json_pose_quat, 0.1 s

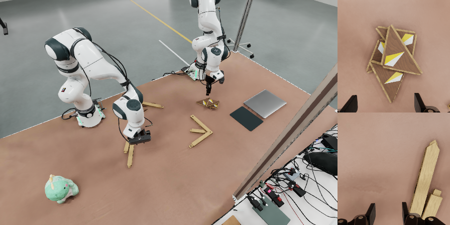R 427 -320 108, -4 0 -100, -29 -96 1, 42. L 303 330 135, 0 0 -100, 77 -64 0, 80. Camera 1061 -512 1104, -56 36 -75, 53 85 1
{"right": {"position": [0.427, -0.320, 0.108], "rotation": [0.003, 0.989, -0.148, -0.017], "gripper": 0.042}, "left": {"position": [0.303, 0.330, 0.135], "rotation": [0.002, -0.907, -0.422, -0.001], "gripper": 0.080}}

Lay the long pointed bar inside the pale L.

{"right": {"position": [0.417, -0.388, 0.114], "rotation": [-0.001, 0.967, -0.255, -0.002]}}
